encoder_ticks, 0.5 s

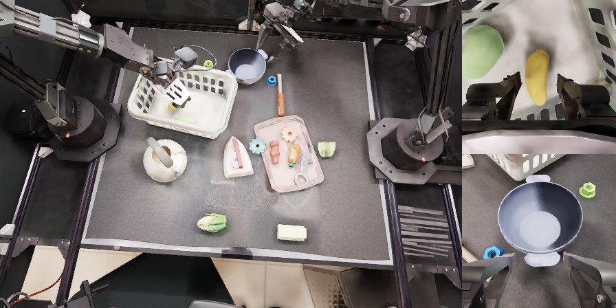R joints -52 37 -9 -133 -71 71, 291 -52 53, -45 53 -72, 77 63 -2, 57. L joints 17 -7 50 10 37 -44, 112 210 39, 14 -11 -98, 62 78 0, 42. Camera -314 29 772, 34 1 -94, 6 -100 2
1459,2466,1951,531,1235,2861,57,2245,1971,2617,2164,2470,1553,42

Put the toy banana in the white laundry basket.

1438,2397,1900,506,1150,2934,57,2240,1841,2474,2138,2721,1598,43
